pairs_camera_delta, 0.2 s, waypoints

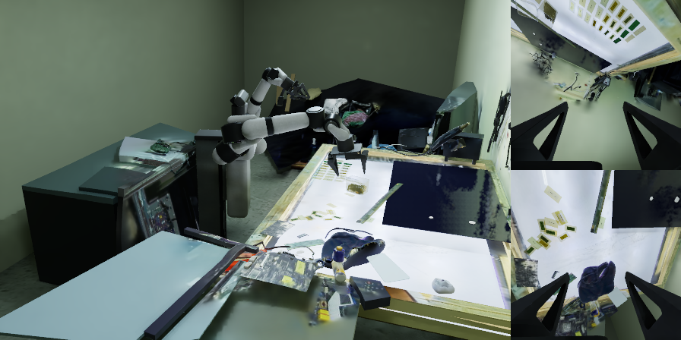R 336 6 1613, 26 88 39, 92 -10 -38, 89. L 242 -347 2207, 80 59 9, -8 -3 100, 89. Base. Camera 781, 0 -94 -34

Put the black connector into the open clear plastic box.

R: position x=-19 y=+19 z=-7 rotation rx=+0.7 ry=+5.2 rz=+5.1 | L: position x=+0 y=+0 z=+0 rotation rx=-0.1 ry=+0.0 rz=+0.0 | base forward=+0 left=+0 turn_left=+0.0
